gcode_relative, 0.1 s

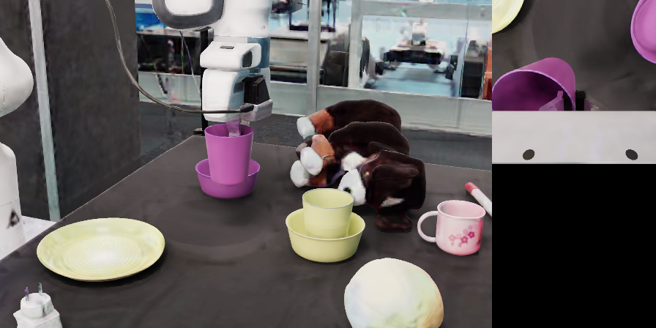R 451 73 153, 0 -13 -99, -1 99 -13, 2. Camera 844 -886 482, -35 87 -34, 93 37 0

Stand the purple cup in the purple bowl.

G91 G1 X-6.0 Y13.2 Z-0.5 A0.0 B0.0 C0.0 S0.0
